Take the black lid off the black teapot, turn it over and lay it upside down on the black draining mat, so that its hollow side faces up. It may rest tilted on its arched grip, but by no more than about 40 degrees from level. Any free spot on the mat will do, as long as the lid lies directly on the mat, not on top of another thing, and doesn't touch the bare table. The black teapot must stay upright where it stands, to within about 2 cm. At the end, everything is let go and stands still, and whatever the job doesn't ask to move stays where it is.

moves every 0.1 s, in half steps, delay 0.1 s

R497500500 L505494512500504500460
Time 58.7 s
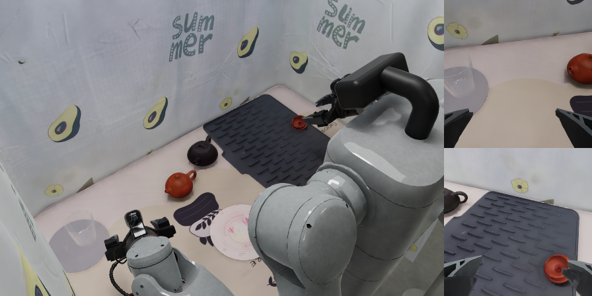C545 R564698483434557549558498582079e634687384 L447702384466559573590499543079e533686296

R494500500500500503500 L510488523500508503460
R490500498497498505500 L518484548500520506461
R486498499495498510500 L527482564498530504481
R489498499497498505500 L517488546500522503492
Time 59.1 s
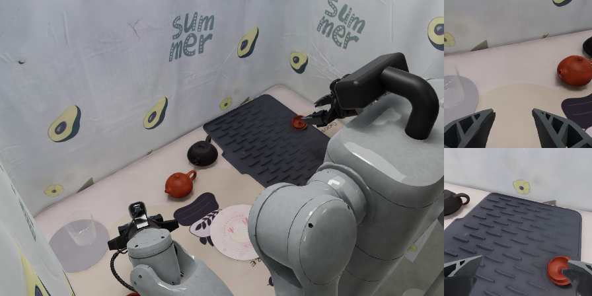C545 R563698483432556547557500582079e634687384 L450700390472559576594501534032e528686296

R486498499495498507500 L517494546500524503500
R479498497492498512500 L528498558498532504500
R483500499495498510500 L520496547498524504500
R482500497494498511500 L520500547498526504500
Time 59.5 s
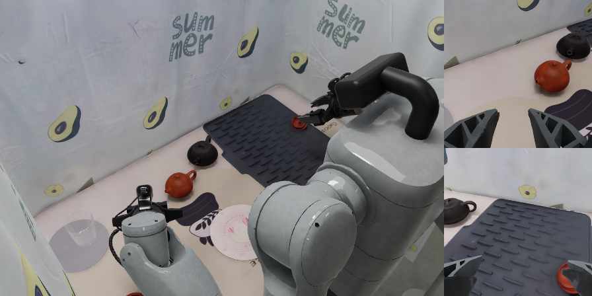C545 R560698483428554545556506583079e632688385 L454699400485560579599504516027e516686296

R475498496492496515500 L528502558498534504500
R469498495490496519500 L530500567495540507500
R470498497489494518500 L530502567494540508500
R470498497489494518500 L527502567494540508500
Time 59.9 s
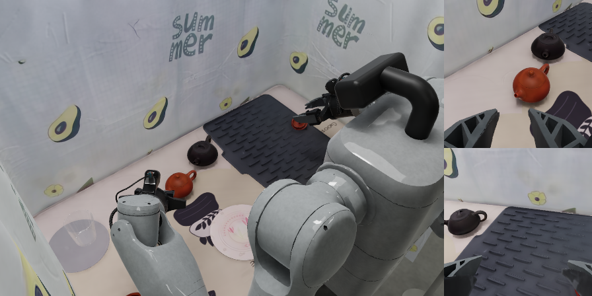C545 R556697482422548540553516583079e629690386 L459699411502561579599507491027e503684299

R472498498489496518500 L529504565494538508500
R473498497489496518500 L526504565494538511500
R475498496489496518500 L527506564492538512500
R476498497489496518500 L525506561491538514500
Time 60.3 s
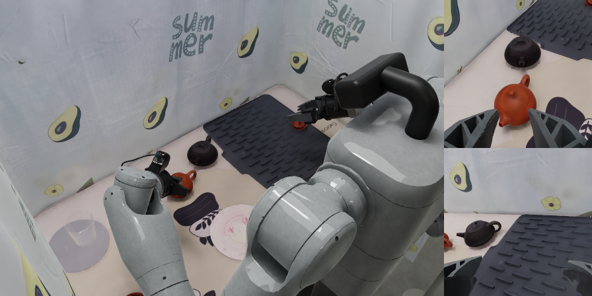C545 R550697481415542533547529583079e625691387 L466701424519566573593512464027e487680309

R476498497489496518500 L525504558492538515500
R477498499489496518500 L522504558491536516500
R477498499489496518500 L522506558491534516500
R477498499488494516500 L525504558491534516500
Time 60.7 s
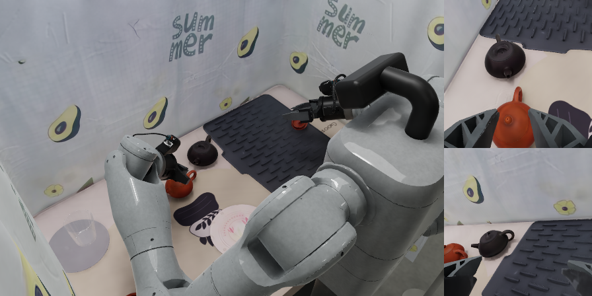C545 R546697480410533528540541582079e622692388 L470703435530573562578518440027e477675323

R479498497488494516500e495502512 L525506555490534519500e459458577
R480498499488496516500 L522504552489534521500e460450576
R483500499489496515500 L518508548487534522500
R482498497489496518500 L517506549489532523500
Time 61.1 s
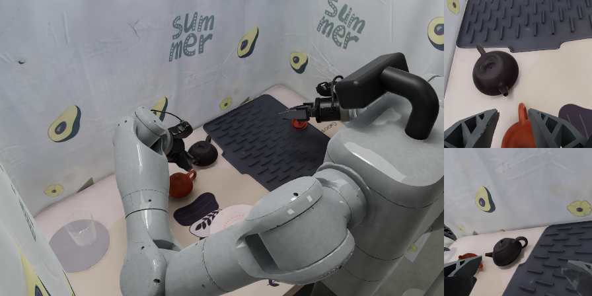C545 R542696480406525522532552579079e620693390 L475704445533581548559522422027e470668338

R482498497489496518500 L518506548490530522500
R482498497488496516500 L517506544490530525500e487448573
R483498499488494516500 L516506542488530526500e490440570
R483498499488494516500e499500514 L512506538488530529500
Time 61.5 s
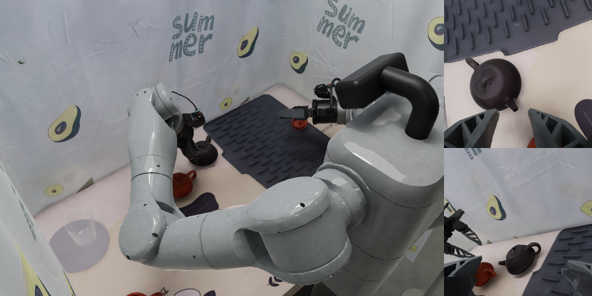C545 R539696479403516518523561576079e617694392 L479706454528590535536523410027e468661354

R483500499488496516500e501500513 L513506536490528528500
R486502499488496513500 L512508535490526528500
R487502498488494513500 L511508533488526529500e513446563
R487498498488494516500 L510506529490526531500e514442557
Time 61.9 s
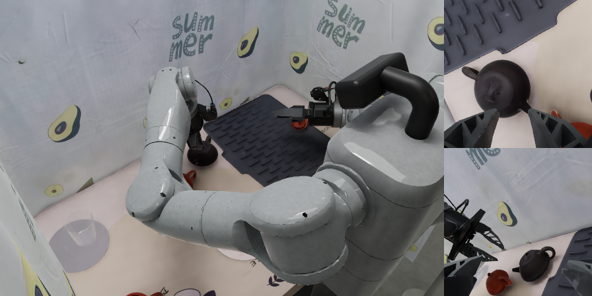C545 R536696478401506513514570570079e616694394 L482708461516596523513521403027e471653367

R487498501488496516500 L501504526489526533500
R487498501488496516500 L504506523491524532500
R487498498486496515500e501500513 L506506522491522529500
R492500499492496509500e508498509 L503504513495514518500e514466528
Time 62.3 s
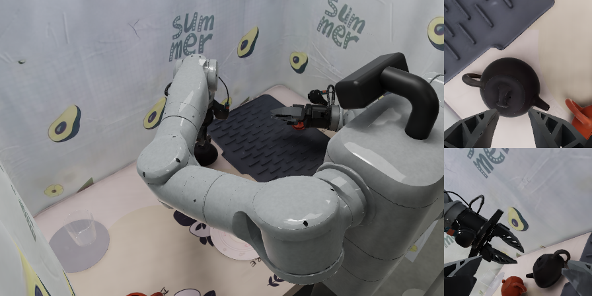C545 R534695478401496510503577564079e614694396 L483710466498599515492515401027e475644378

R496504498494496505500 L502502511495512518500e511464525
R497502500493498507500 L491502511494514524500
R494498500494498508500 L502502511494516521500
R494498500497498505500 L500502506498508513500
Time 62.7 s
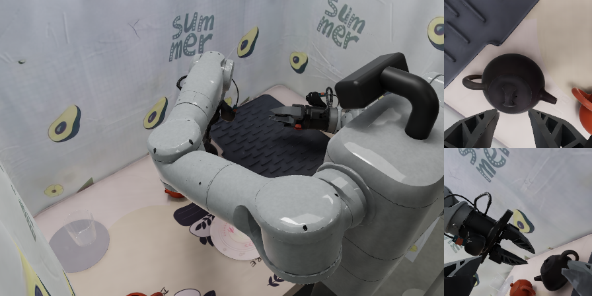C545 R533696478401491508498580560079e614694397 L484711469486598512480509402027e479639383

R494498500497498505500e509498508 L500500506496508514500e512474516
R494498500495498507500e512498508 L499502508496512520500e517468522
R499504499 L498498510496514522500
R499504499497498503500 L497500505496510517500
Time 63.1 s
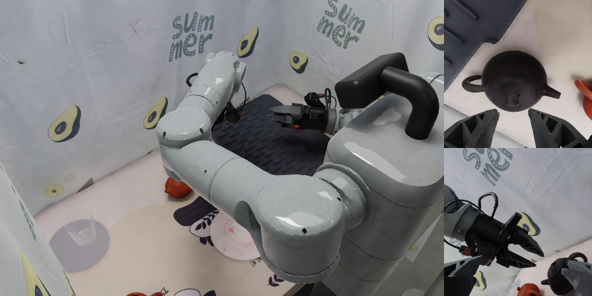C545 R532695478401487507494581558079e615694399 L484711470476596511472504404027e482636387

L498500504498508513500
L500500503498504507500
Le504484504
Le501486504
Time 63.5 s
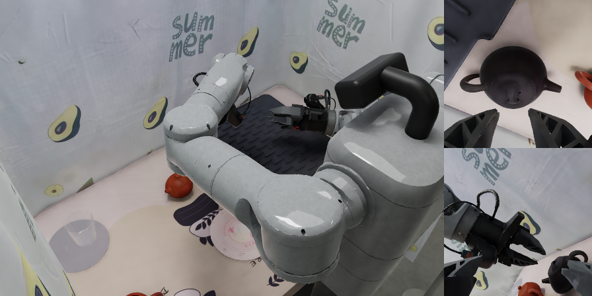C545 R532696478401487507493582557079e615694399 L485712470470595510468500405027e484635388

L494496502
hold
hold
hold
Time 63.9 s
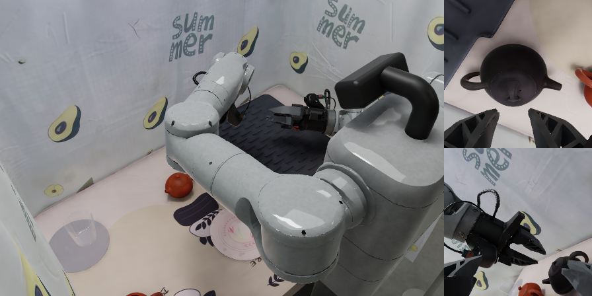C545 R532695478401486507493582557079e615694399 L484711471469595510468500405027e484633389

hold
hold
hold
hold
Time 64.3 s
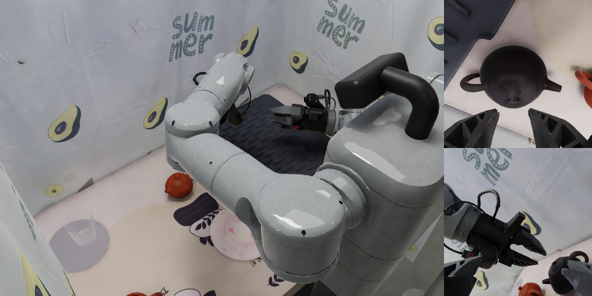C545 R532695478401486507492582557079e615694399 L484712471469595510468500405027e484633389

hold
L499506501501504501500
L497516503500506500500
L494524500500506500500
L493528498500504500500
L496526498e501498501
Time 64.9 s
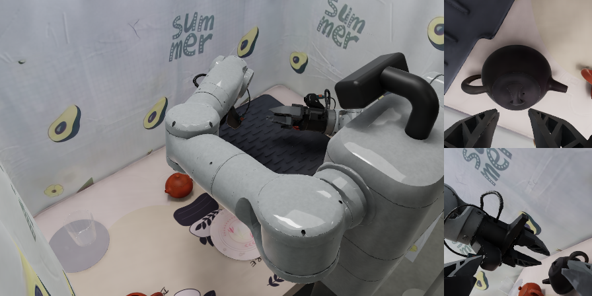C545 R532695478401486507492582557079e615694399 L484714472470594512464501407027e484634389

L495522497497504500500e503492503
L492512499
L494510500
L497510500
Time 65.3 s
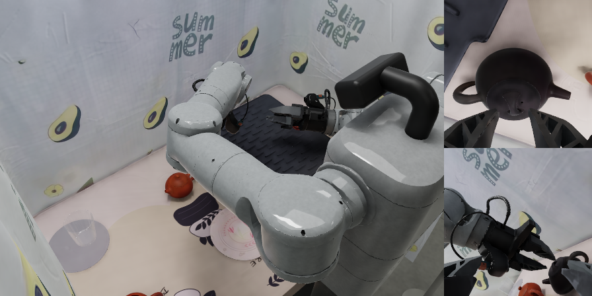C545 R532695478401486507492582557079e615694399 L483718471470595512462500407027e485634389

L499512499
L499514499
L500514500
L501510499500500500478
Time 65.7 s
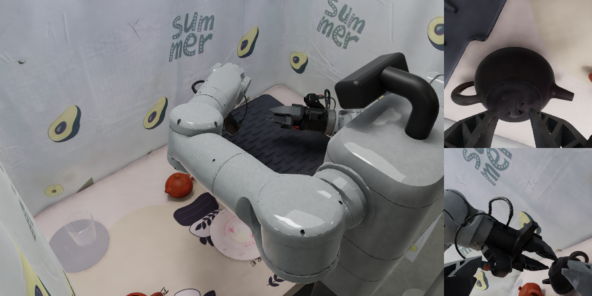C545 R532695478401486507492582557079e615694399 L482719472470595512462500407027e485635390

L500506497500500500478e500494500
L500504497500500500489e499492501
L497502497
hold
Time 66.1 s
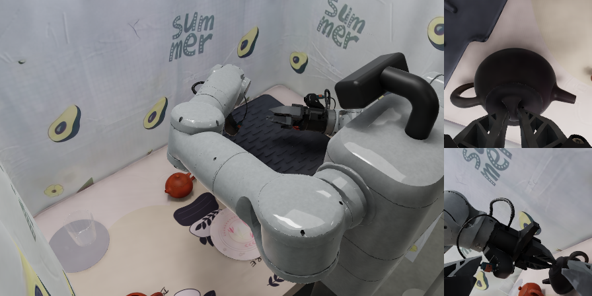C545 R532695478401486507492582557079e615694399 L482720472470594513462500407008e486634390

L500502497
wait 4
L499498499
L499494499
L500482500
L499472501
L502466506503498495500
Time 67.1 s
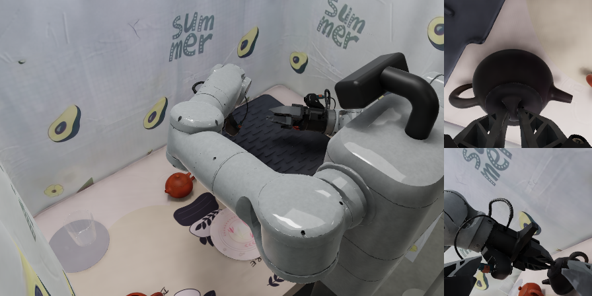C545 R532695478401486507492582557079e615694399 L483719471470595512462499407008e485633389

L505464506505498488500
L509472508508496479500
L514480509509494474500
L521488508509494468500e476496482
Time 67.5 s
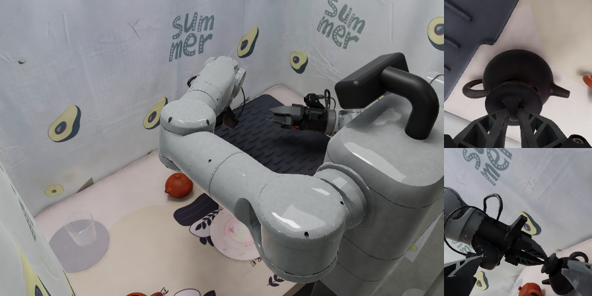C545 R532695478401486507492582557079e615694399 L484714471480597514464506407008e481631387

L524494509511494464500e474504477
L518494508511492464500
L521494508509492462500
L525494507511492464500
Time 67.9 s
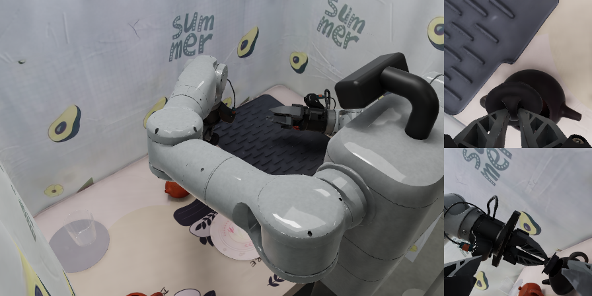C545 R532695478401486507492582557079e615694399 L489713472504598520472520406008e476633382

L522494507511492464500
L524494506511494461500
L524492509512492462500
L521492508511490464500
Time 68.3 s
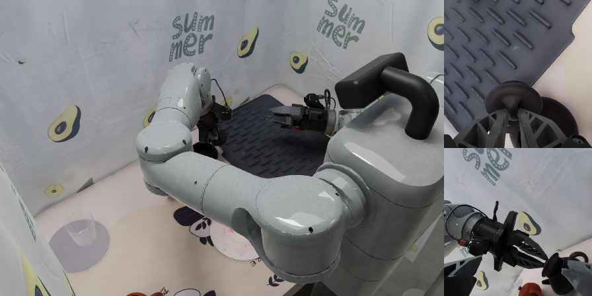C545 R532695478401486507492582557079e615694399 L495712473528592527483533407008e473637378

L525490507511492464500
L524490509511492464500
L522490507511492464500
L524488509512492462500
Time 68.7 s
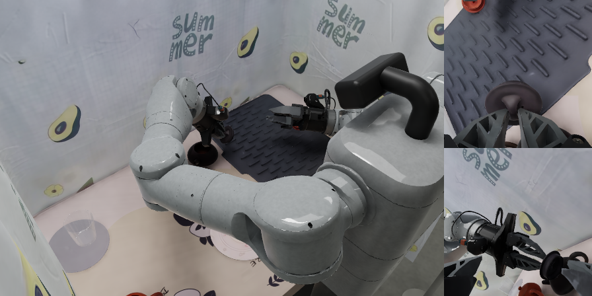C545 R532695478401486507492582557079e615694399 L500711474549580535497542409008e471643373

L525486507512492462500e505544482
L525486507511492464500e508546485
L528482507511492461500
L526480509512492462500
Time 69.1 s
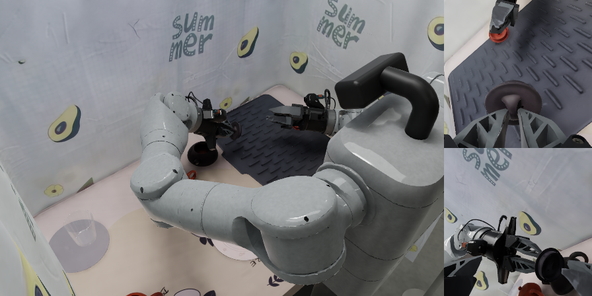C545 R532695478401486507492582557079e615694399 L507708475566562543513548413008e472651370

L525482507511492464500
L528478507511494464500
L529476509514492464500
L535470509514492464500
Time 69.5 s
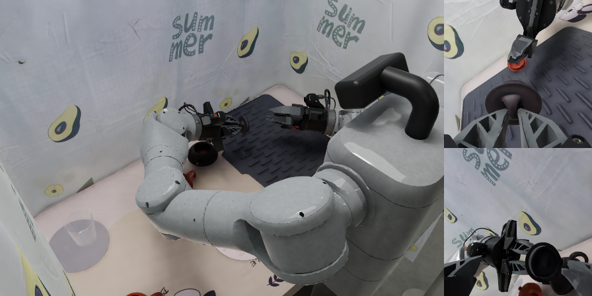C545 R532695478401486507492582557079e615694399 L513704477577539550529549418008e474658368

L538468507514494464500
L536466508513494467500
L532470509510494472500
L521476506508496482500
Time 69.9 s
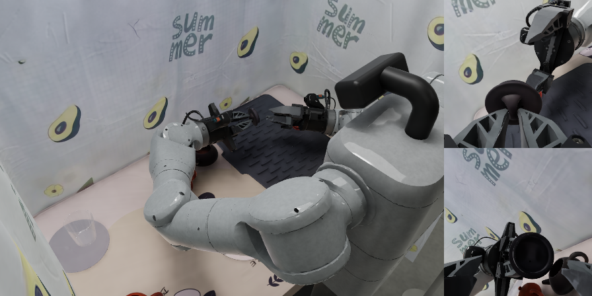C545 R532695478401486507492582557079e615694399 L520698478581516556544547424008e477664366

L515480505508498488500
L505488503505498493500
L503494503
L498494504
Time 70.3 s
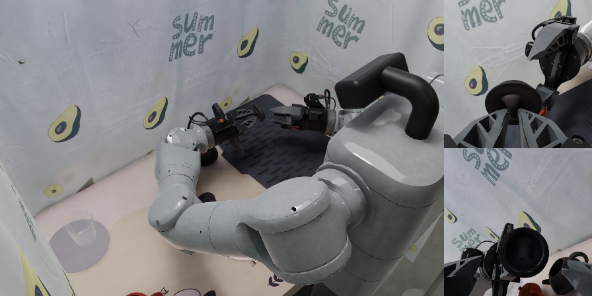C545 R532695478401486507492582557079e615694399 L523696478582508557548547426008e479666365

L496496504
L494496502
L494496502
L497498503
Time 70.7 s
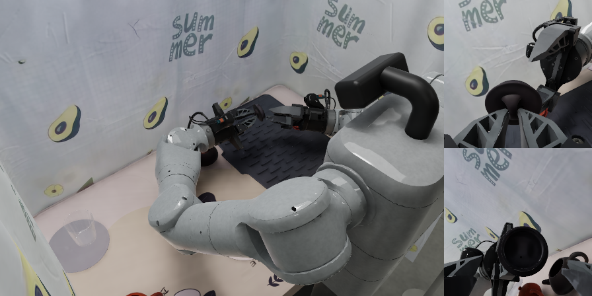C545 R532695478401486507492582557079e615694399 L523695478581507558548547426008e479666365

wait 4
R489498502499500501489
R476496506499500501489
R469494504500500500493
R472494501
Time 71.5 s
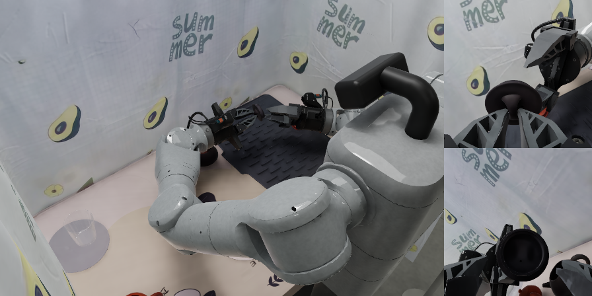C545 R530695479401486507492582557069e614694400 L523695478581507558549547426008e479666365

R477496501
R480496502e504500507
R484498500e507498507
R489502499
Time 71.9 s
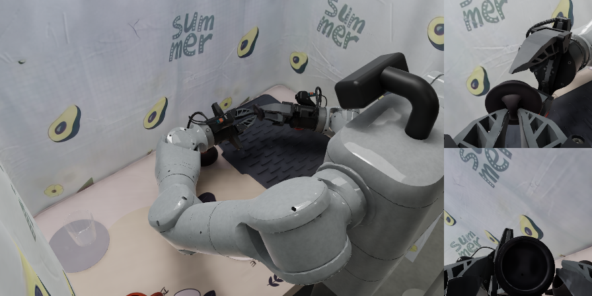C545 R525693479401485507492582557069e612694401 L523695478581507558549547426008e479666365

R494502500
R493500501
R490500501
R487500501
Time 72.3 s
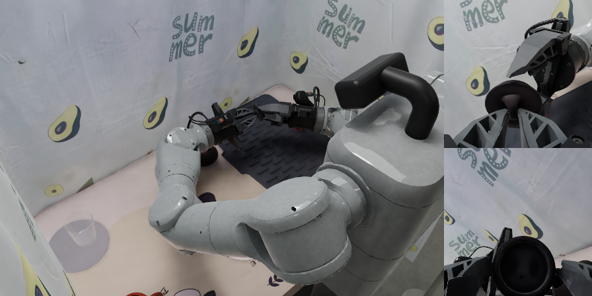C545 R524694479401486506492582557069e612694402 L523695478581507558549547426008e479666365

R490500501e511498506
R494500500500500500481e512498505
R500506497499500499481
R500506497499500499488
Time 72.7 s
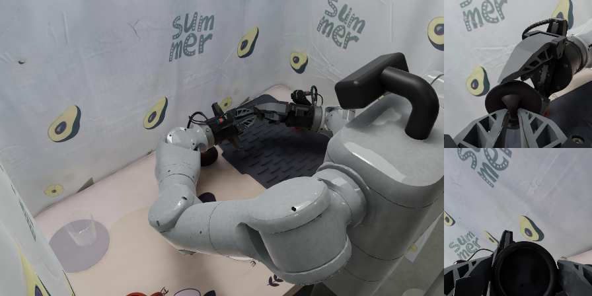C545 R522693480401486507492582557059e613694403 L523695478581507558548547426008e479666365

R500502497499500499493
R500502497499500499493
R500502497499500501493
hold
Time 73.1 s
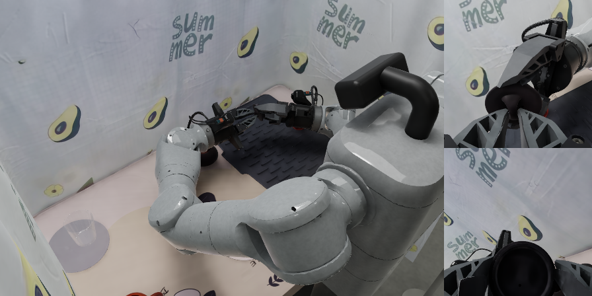C545 R523693480401486507493582557057e613694403 L523695478581507558548547426008e479666365

hold
hold
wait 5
L497500500500500500520
L497500500500500500520
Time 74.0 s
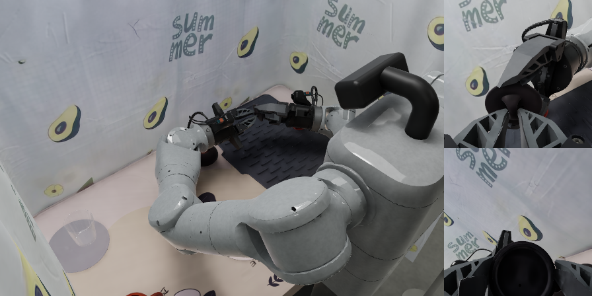C545 R523693480401486507492582557057e613694403 L523695478581507558548547426010e479666365

L500498500500500500513
hold
hold
hold
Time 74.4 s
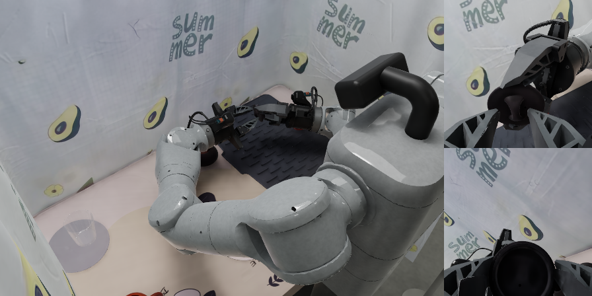C545 R522694479401486507492582557057e613694402 L523695479581507558548547426026e479666365

hold
L488500492
L478500485
R500506500503498495490 L462498475
R500512500508496491490 L455496468
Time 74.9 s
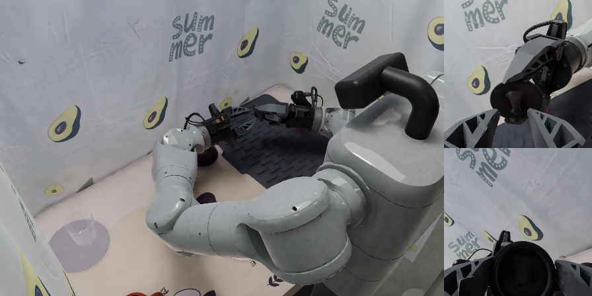C545 R522694479401486507492582557057e613694403 L520695476581507558548547426026e477666364

R501524501515494481490 L461498471
R501534501520494474490 L472500477
R503536503522492470490e540486536 L489500488
R501536501524490470490e542484538 L496502496
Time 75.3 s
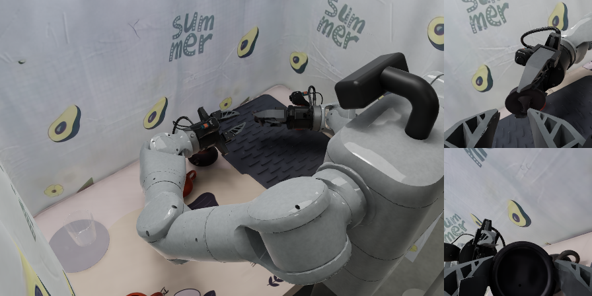C545 R522700479400500502501577564057e617693406 L512694472581507558548547426026e474665359

R503538500526490469490 L503502497
R501538501525492467490 L504502499
R500532503526492469490 L504504499
R500530503527490470490 L501504499
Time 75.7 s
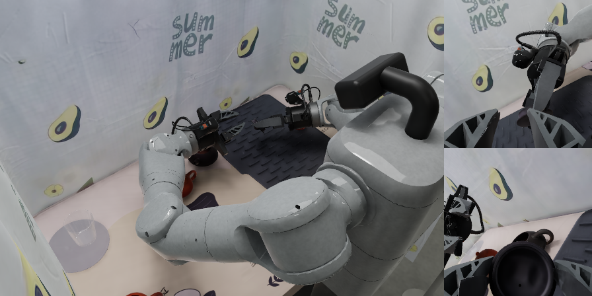C545 R523708479402522498513563576057e624690412 L512694471581507558548547426026e474665359

R500530503527490470490
R501528504527490470490
R501526501526490472490
R500526503527492470490
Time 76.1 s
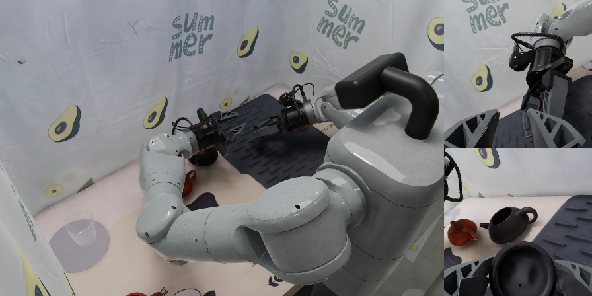C545 R523716479410543498519545587057e627687417 L512694471581507558548547426026e474665359

R500524503527492470490
R499520501527490473490
R500518503529490472490 Le506508498
R500516503527492473490 Le506508498
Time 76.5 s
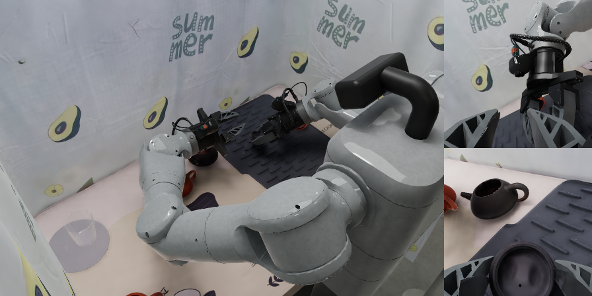C545 R524722479421561502521524595057e629685422 L512694471581507558548547426026e474666359

R499504501518494484490
R499504501513496488490
R501508504513496488490
R499508501515496490490
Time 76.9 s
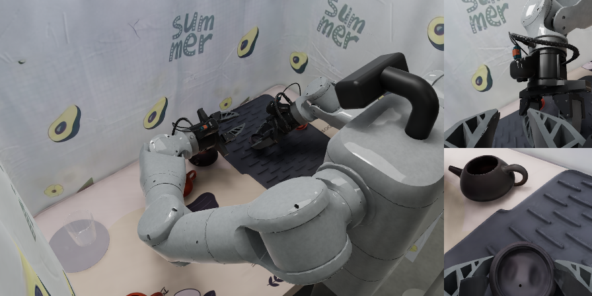C545 R524725479429570507520510598057e630683424 L513694471581507558548547426026e475666359

R500506506513498491490
R499506501507498493490e506490516
R500506503506498495490e506490516
R501506504506498495490
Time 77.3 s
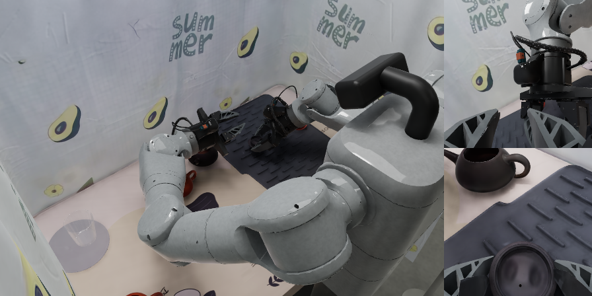C545 R524727479433573511519503598057e630682426 L512694471581507558548547426026e475666359

R500502506
R500498506
R502498506
R502498506
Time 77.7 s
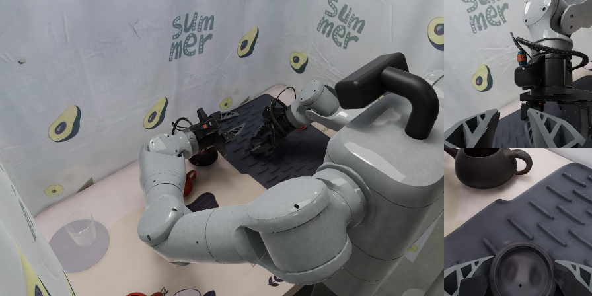C545 R524728479434574511518501598057e630682427 L512694471581507558548547426026e475666359

R502498506
R501498504
hold
hold
